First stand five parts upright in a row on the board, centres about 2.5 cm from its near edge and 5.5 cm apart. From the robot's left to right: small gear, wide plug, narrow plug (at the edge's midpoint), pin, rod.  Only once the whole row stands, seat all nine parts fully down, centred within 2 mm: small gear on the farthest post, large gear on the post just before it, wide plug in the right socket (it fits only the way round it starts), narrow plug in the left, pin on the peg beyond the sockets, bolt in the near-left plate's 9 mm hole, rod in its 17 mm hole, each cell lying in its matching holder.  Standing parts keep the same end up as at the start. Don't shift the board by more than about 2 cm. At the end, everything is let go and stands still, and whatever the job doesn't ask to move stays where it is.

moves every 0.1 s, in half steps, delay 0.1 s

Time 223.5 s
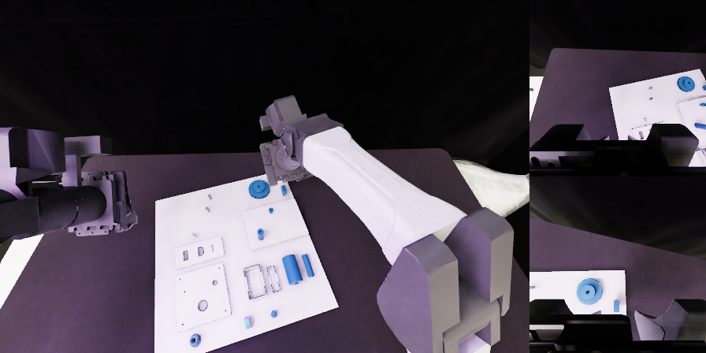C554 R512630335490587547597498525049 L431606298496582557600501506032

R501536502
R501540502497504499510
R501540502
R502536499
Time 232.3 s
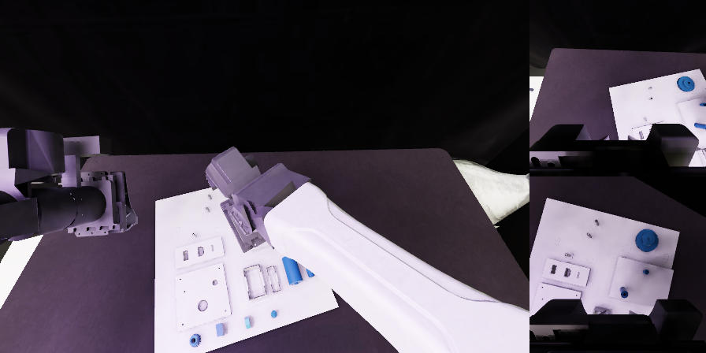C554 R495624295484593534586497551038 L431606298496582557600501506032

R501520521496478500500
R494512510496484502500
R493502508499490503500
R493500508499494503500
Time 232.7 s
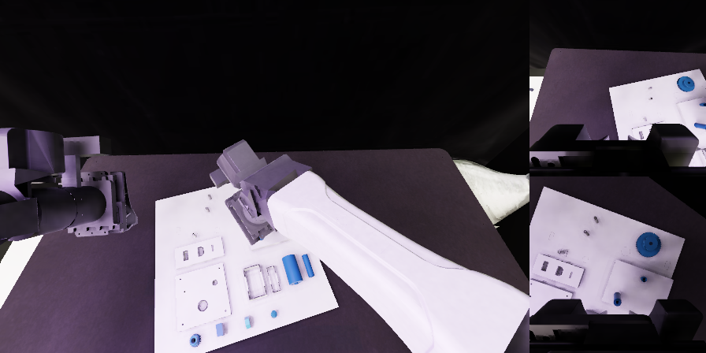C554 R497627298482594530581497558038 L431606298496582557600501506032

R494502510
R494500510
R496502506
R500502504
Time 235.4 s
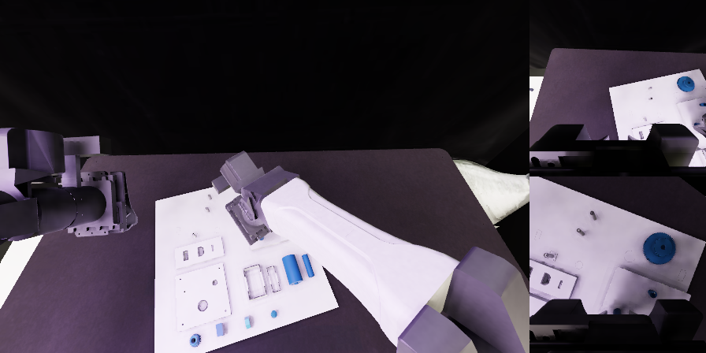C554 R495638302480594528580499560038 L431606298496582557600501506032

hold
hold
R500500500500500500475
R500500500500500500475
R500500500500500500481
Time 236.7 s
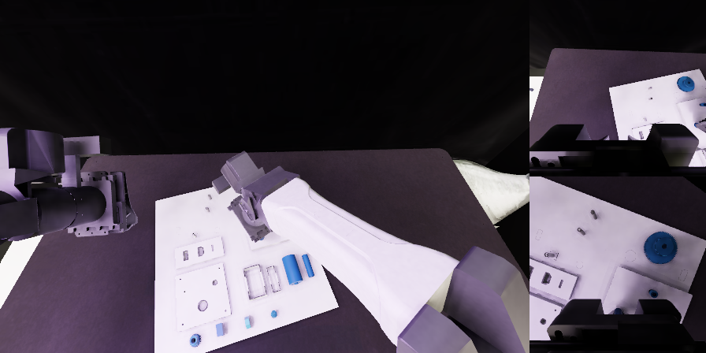C554 R494638301479594528580500560013 L431606298496582557600501506032

R497450504510500506490
R500440500510500506490
R502430499512500507490
R503424496512500507490
R504418489512500506490
R505418482509498505490
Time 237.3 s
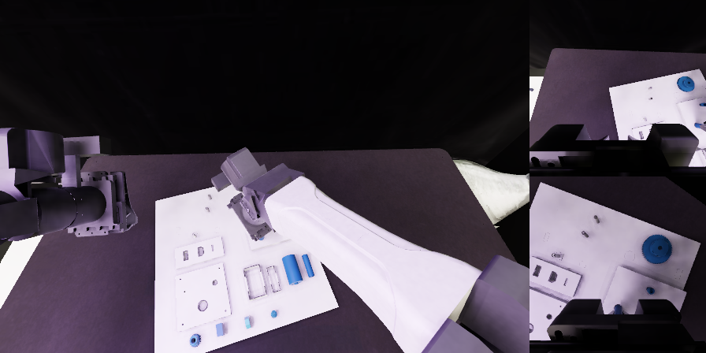C554 R495634301478593529580500560013 L431606298496582557600501506032

R518422458509496505490
R531422434509496505490
R546436405506494504490
R549450393505490502490
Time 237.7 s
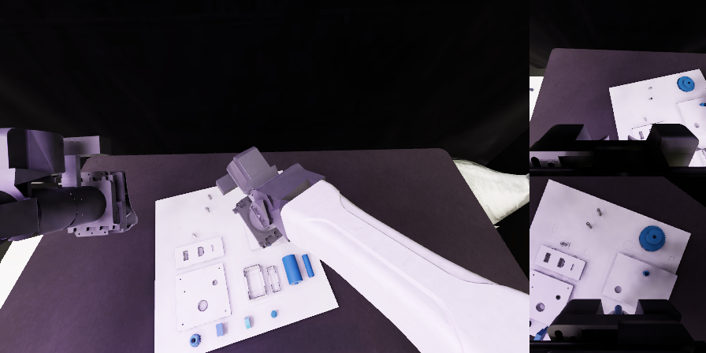C554 R500627293479594528580500560013 L431606298496582557600501506032

R547474385503488501490
R548486387503488501490
R542504402503490501490
R532514423505492502490
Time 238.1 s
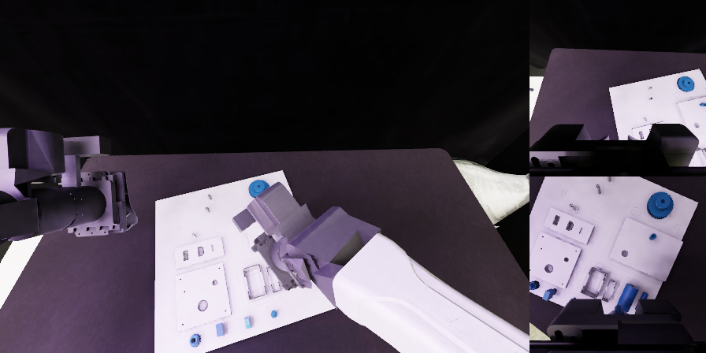C554 R510627274480595525577500564013 L431606298496582557600501506032

R519526447506494504490
R512534461505494502490
R505532478506496504490
R500530487506498504490
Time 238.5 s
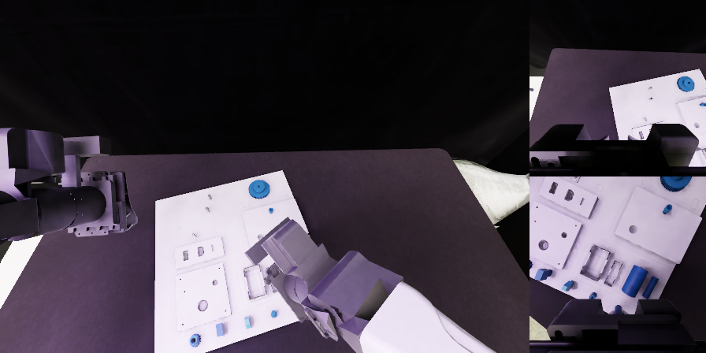C554 R515634265479595524575500566013 L431606298496582557600501506032

R495516494506498504490
R494508496506498504490
R493500499506498504490
R494500496
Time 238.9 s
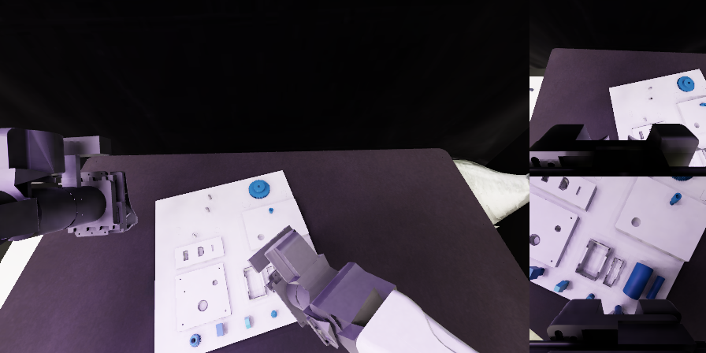C554 R515638264478594525575500566013 L431606298496582557600501506032

R495500494
R497500493
R497500493
R497500493
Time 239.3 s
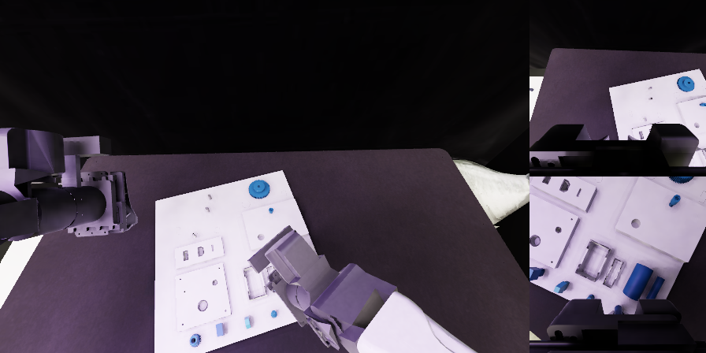C554 R515638264478594526575500566013 L431606298496582557600501506032

R497500495
R497500495
R498500496
R498500496
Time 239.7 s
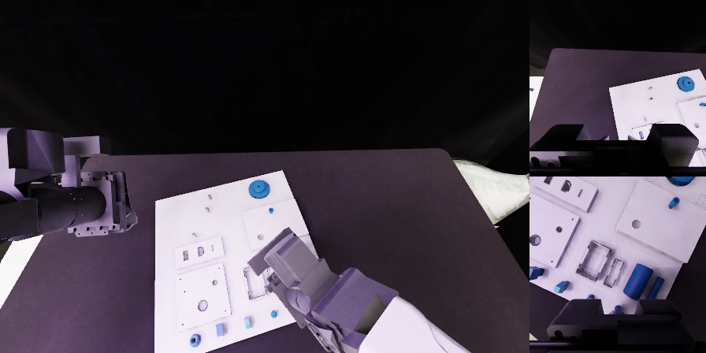C554 R515638264478594527575498566013 L431606298496582557600501506032

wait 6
R500500500
R500500500500500500524
R500500500500500500524
R500500500500500500520
R497494508
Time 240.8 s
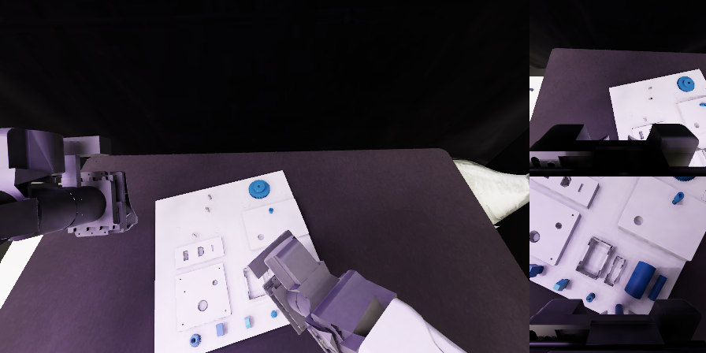C554 R515639263479594526574498567037 L431606298496582557600501506032

R497492508
R497494508
R497494508
R497494508
R497486508505502502500
R497476508506502504500
R499470507509502505500
R499462507510500506500
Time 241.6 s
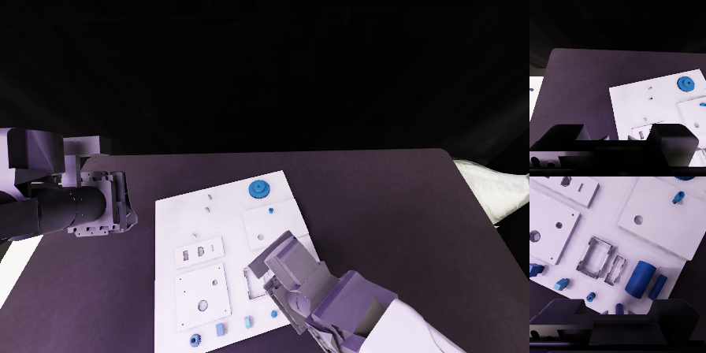C554 R516639263478594526574499567035 L431606298496582557600501506032

R497450508510500506500
R497442508506500504500
R495428518508504503514
R494420525509506505514
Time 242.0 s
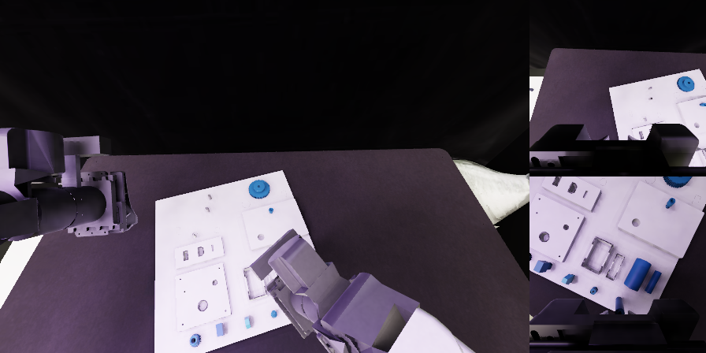C554 R516633262478594527575499567039 L431606298496582557600501506032

R496434537507520506506
R497454550506532504500
R502474555504544503500
R505492553499548498500
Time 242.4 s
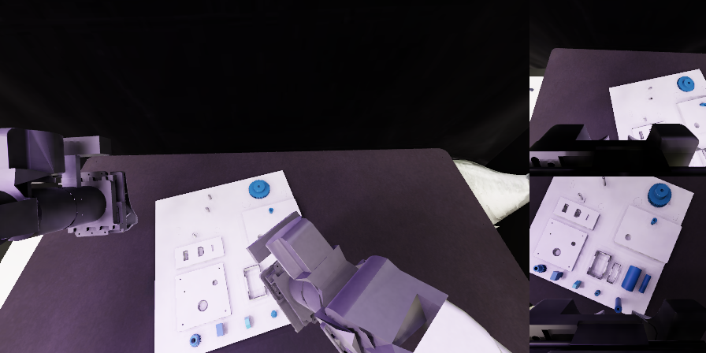C554 R514624266477592530579500561048 L431606298496582557600501506032

R510506549496552495500
R508508549496552497500
R508518545498550496500
R507526539498546496500
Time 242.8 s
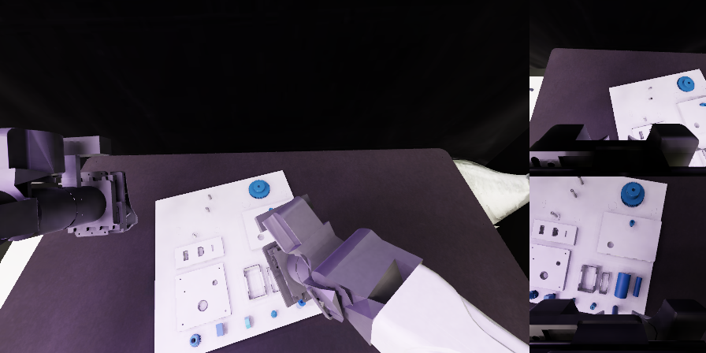C554 R515625272485593532591501541048 L431606298496582557600501506032

R507520528501532497500
R505508524504522498500
R505500520504512500500
R506500517504508498500
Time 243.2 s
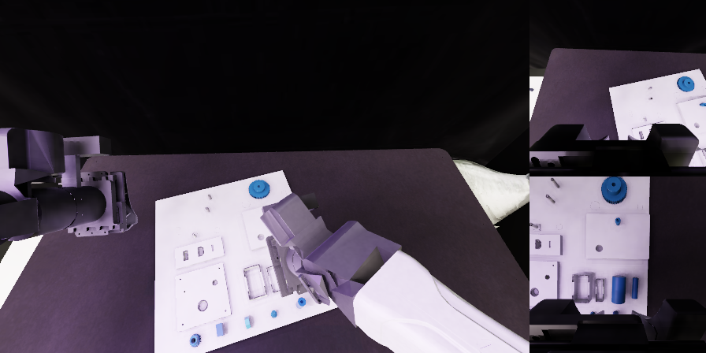C554 R515628274490594532596500528048 L431606298496582557600501506032

R506500517504506498500
R506500517504506498500
R505500515
R502500510
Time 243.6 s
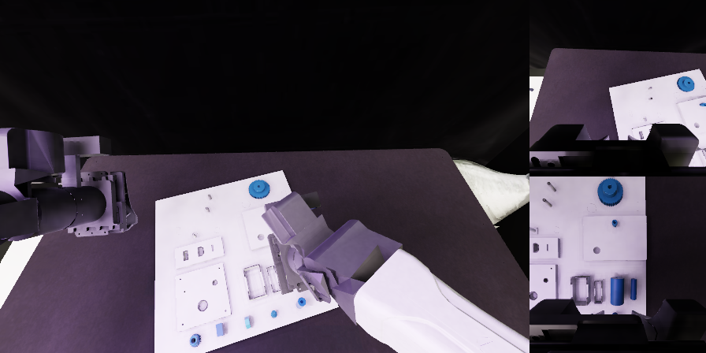C554 R516628275491594533597500526048 L431606298496582557600501506032

R499498507
R497498504
hold
hold
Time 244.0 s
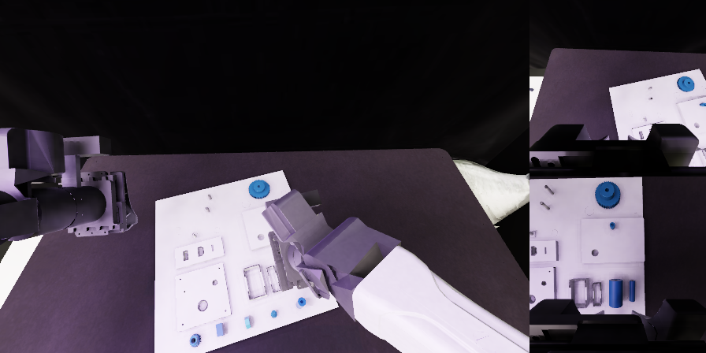C554 R516628276492594534597499525048 L431606298496582557600501506032

hold
R496508506
R493514512
R490522516
R492524517
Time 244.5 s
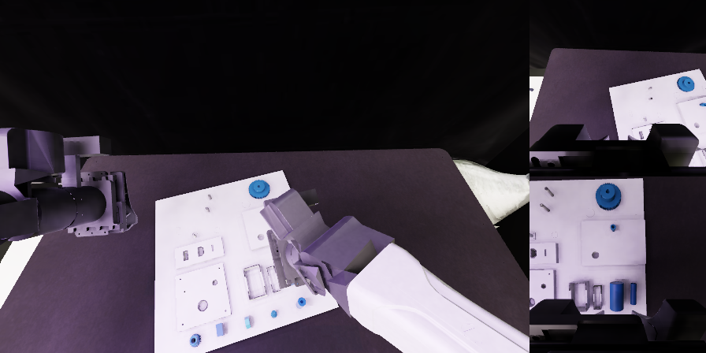C554 R515629278492593535597500525048 L431606298496582557600501506032

R492526517
R494526516
R495532513
R499540507
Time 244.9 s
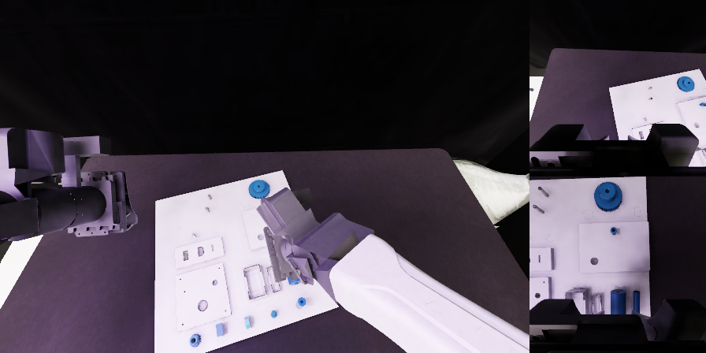C554 R513634281492593535597500524048 L431606298496582557600501506032

R504540498
R509542487494496496500
R516538477490496494500
R517532474490496494500
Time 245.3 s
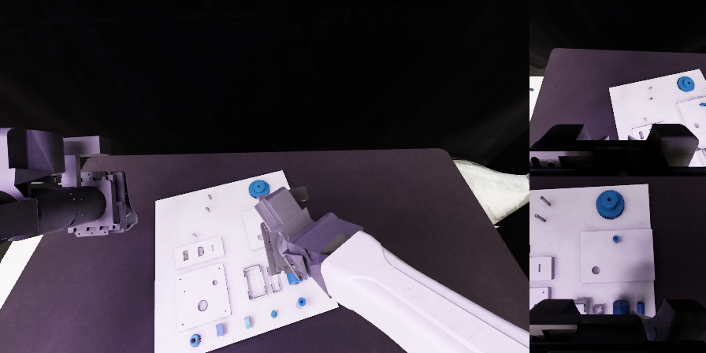C554 R511636285490592538597501524048 L431606298496582557600501506032

R517526474490496494500
R516524477491496495500
R516524477491496495500
R516524477491496495500
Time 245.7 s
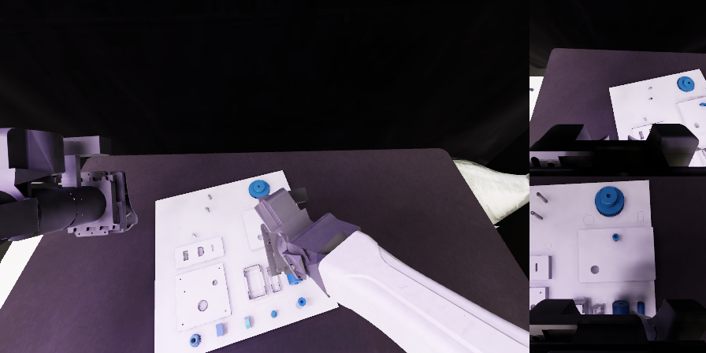C554 R511637285490592537597501524048 L431606298496582557600501506032

R510518480494496496500
R505510487
R501504493
hold
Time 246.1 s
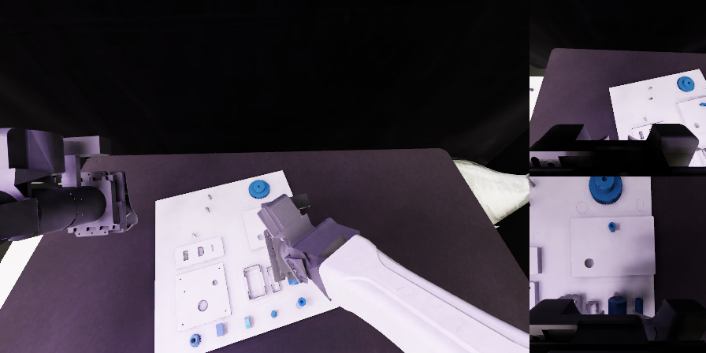C554 R513640282492594534597499524048 L431606298496582557600501506032

hold
hold
R498498501500500500481
R500500500500500500481
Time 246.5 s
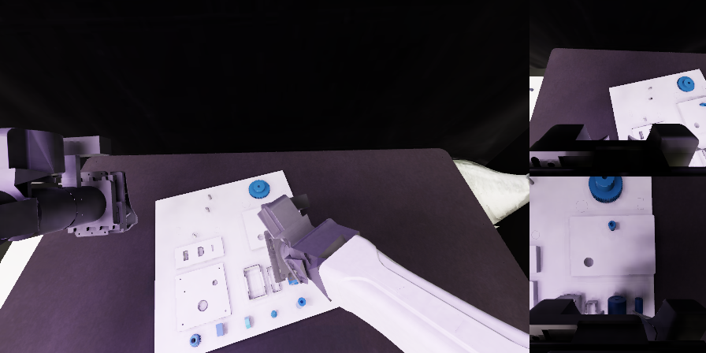C554 R513640282493594534597499525043 L431606298496582557600501506032

R500498500500500500482
R500500500500500500489
R500500500500500500489
R500500500500500500490
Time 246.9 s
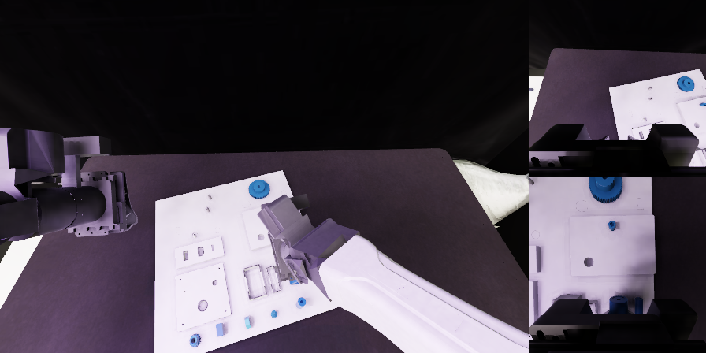C554 R513640282492594534597499525029 L431606298496582557600501506032

R500498500500500500491
R500500500500500500491
R497480504506500504490
R494462507511500508490
R494446507511500508490
R494432507510500506490
R475430499507500506490
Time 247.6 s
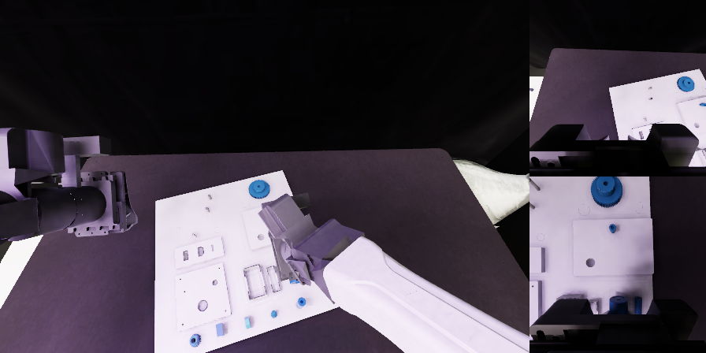C554 R514638281492593535597499525029 L431606298496582557600501506032

R448426502510500506490
R411434498511500508490
R386448488508500507490
R395472488504504505490
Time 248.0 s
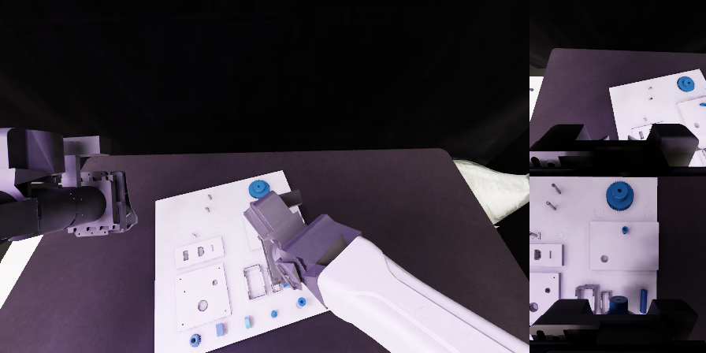C554 R507631279490593534596500529029 L431606298496582557600501506032

R415492489501506502490
R444502498503510501490
R455500504505510502490
R469506508506508504490
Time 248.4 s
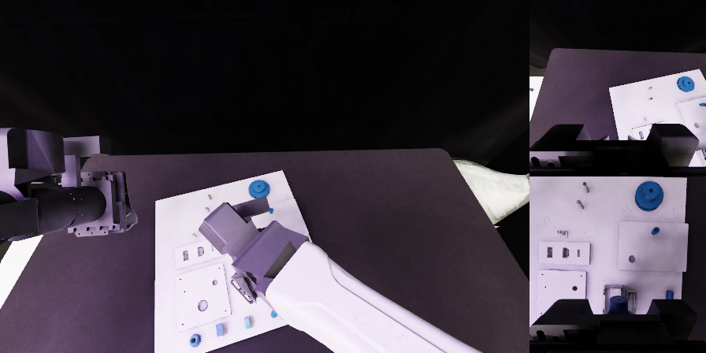C554 R495632275490594532595500530029 L431606298496582557600501506032

R475510512506508504490
R482506513506506504490
R490504507504506500490
R493502503504504500490
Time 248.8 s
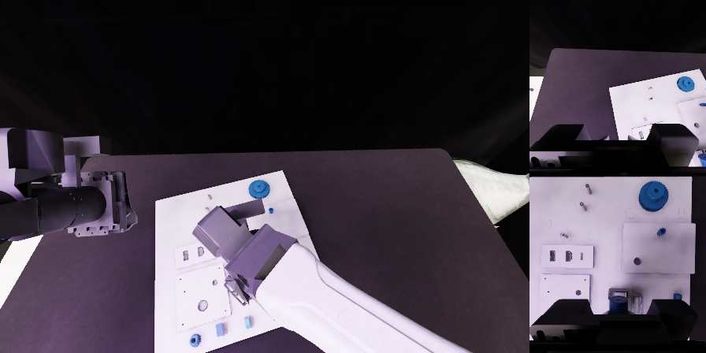C554 R492633276488594533596502529029 L431606298496582557600501506032

R495502503504504498490
R496502502
R496502502
hold
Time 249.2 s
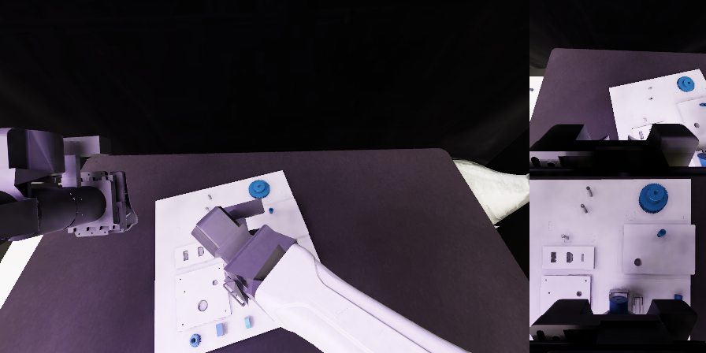C554 R492633276488593534596501529029 L431606298496582557600501506032

hold
hold
R496496502
R496496502
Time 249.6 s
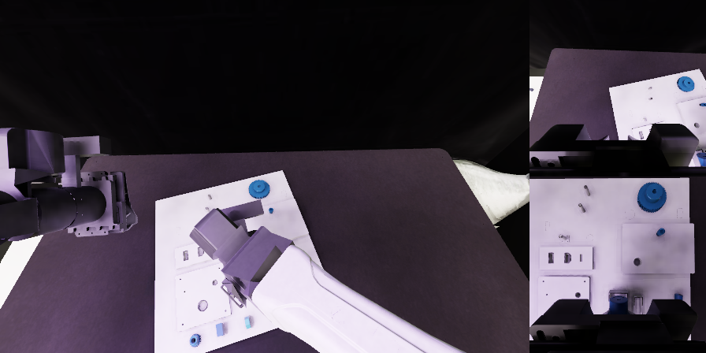C554 R492634276490593535596500527029 L431606298496582557600501506032

R496496502
R498496501
R498496501
R500506500499500498490
R502514499496500497490
R502520499496500495490
R502520499496500495490
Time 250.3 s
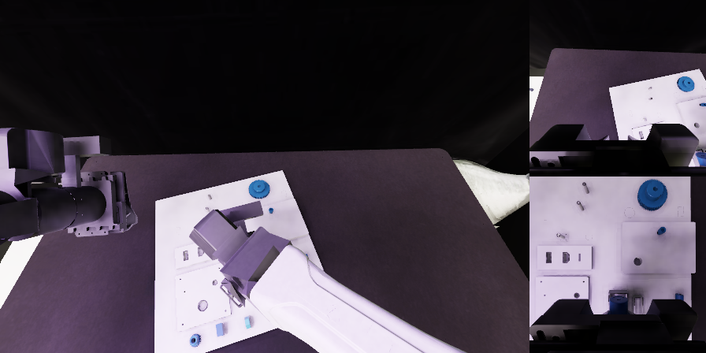C554 R492635276491594534596499527029 L431606298496582557600501506032

R502514499
R500510500496500497490
R498506501
R496506502
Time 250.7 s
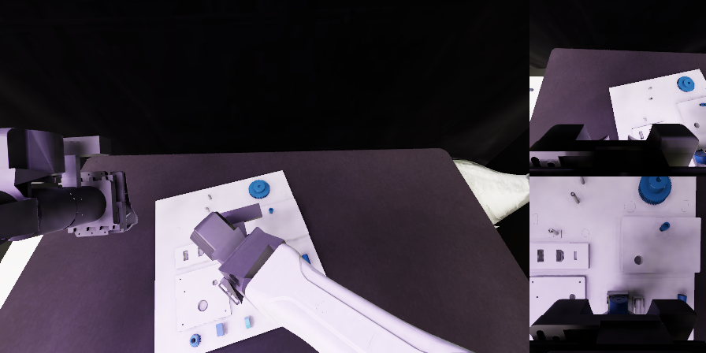C554 R492638275493594532596498527029 L431606298496582557600501506032

R497500504501500502490
R495498504
R497498504
R497498504
R497498504
R497498504
R497498504
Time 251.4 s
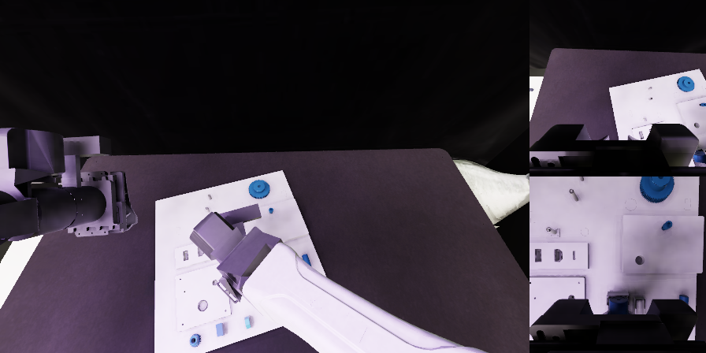C554 R492639275494595532596497527029 L431606298496582557600501506032

hold
hold
hold
R500498500501500502514
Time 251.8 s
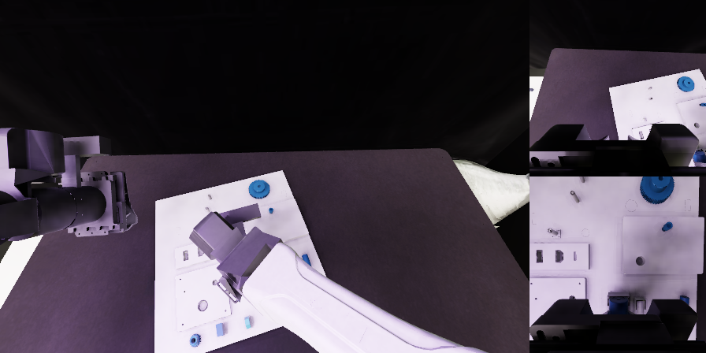C554 R492639276493594532596498527029 L431606298496582557600501506032

R500498500501500502511
R502498499500500500508
R504500498500500500495
hold
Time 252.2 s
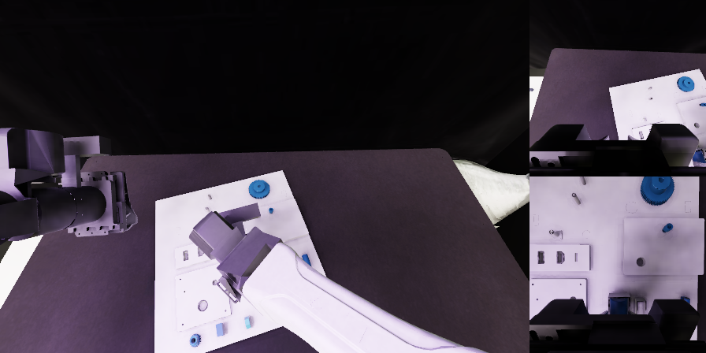C554 R491639276493594533596498527037 L431606298496582557600501506032

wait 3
R503492496
R503484496501500502500
R503476496502500504500
R503468496504500505500
R503454496
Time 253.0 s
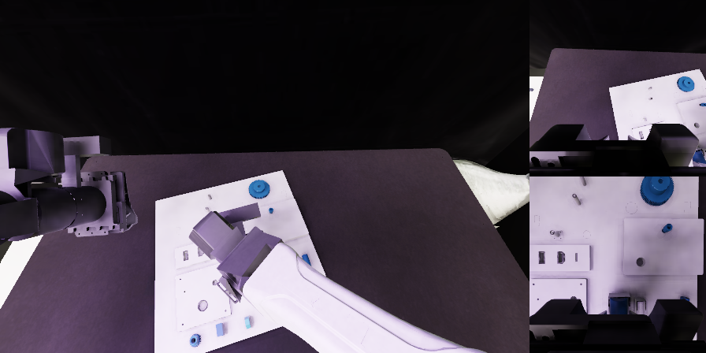C554 R491638276492594533596498527039 L431606298496582557600501506032

R503444496
R518444505
R526440517503502507500
R559448521505502506500
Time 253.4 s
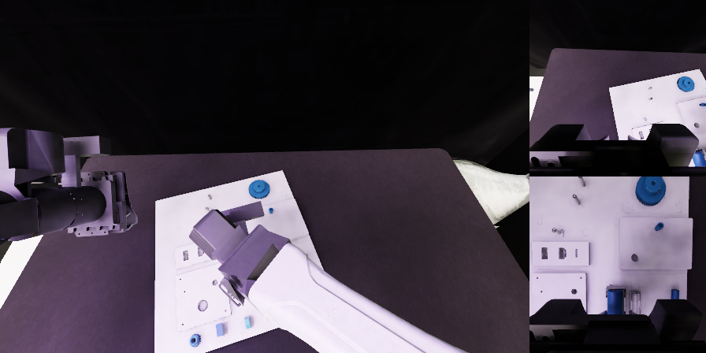C554 R494633274493594532596498527039 L431606298496582557600501506032

R590462526505502506500
R618484519501500502500
R626502513
R610522508496494497500
